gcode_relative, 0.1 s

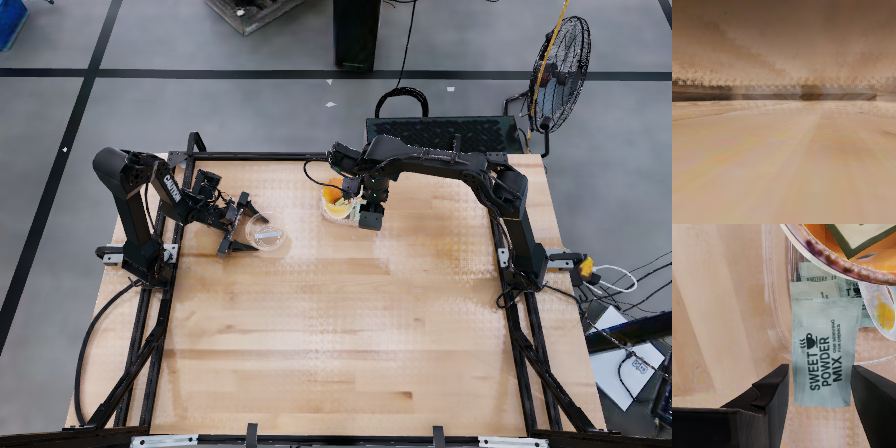R 168 -89 86, 1 -1 -100, 99 -16 1, 31. L 123 213 9, -24 -91 -35, 97 -25 0, 78. Camera -302 6 1020, 41 0 -91, 1 -100 0

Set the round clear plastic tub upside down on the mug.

T1 G91 G1 X0.6 Y1.3 Z-1.3 A0.0 B0.0 C0.0 S27.5
T2 G91 G1 X0.0 Y0.0 Z0.0 A0.0 B0.0 C0.0 S79.7
